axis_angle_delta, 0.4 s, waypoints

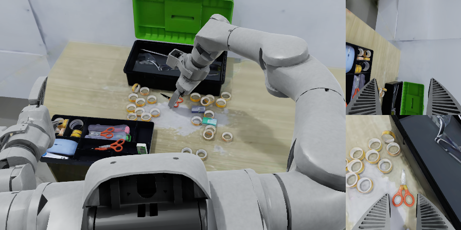R 668 -92 19, 23 26 -94, 77 -64 0, 61. L 440 266 277, 93 3 -36, 36 2 93, 119. Camera -169 -13 903, 65 -5 -76, -8 -100 0

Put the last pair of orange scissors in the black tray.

right position: 0.0 0.1 -0.1; rotation: -0.99 0.10 0.03 0.4; gripper: 5.7
